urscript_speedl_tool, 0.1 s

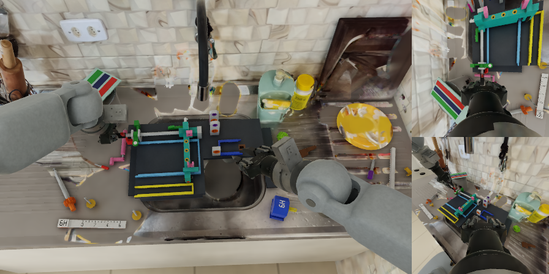R 90 774 373, -44 69 57, 80 0 60, 35. L -270 847 471, 1 96 29, 5 29 -95, 16. Camera 952, 0 88 48, 100 0 0

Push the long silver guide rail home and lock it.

speedl(in_tool([0.000, 0.000, 0.000, 0.00, 0.00, 0.00]), a=5) # right
rq_move(169) # right
speedl(in_tool([0.012, 0.000, 0.000, 0.00, 0.00, 0.00]), a=5) # left
rq_move(255) # left
